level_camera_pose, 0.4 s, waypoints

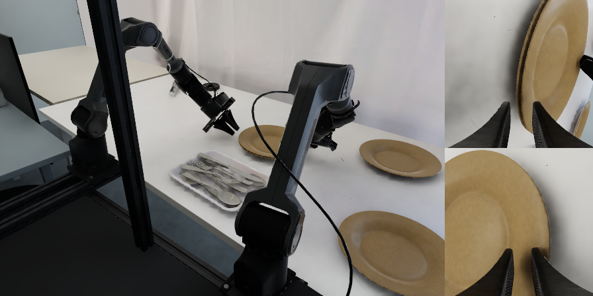R 252 468 856, -22 77 60, 88 42 -22, 16. L 37 461 948, 73 62 -30, 58 -79 -20, 19. Camera 510, 0 49 87, 100 0 0
R563617464478577560588542478016 L509615487573562470558421480019

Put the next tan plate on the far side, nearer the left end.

R563617464478577560588542478015 L513618487573562472559422481020
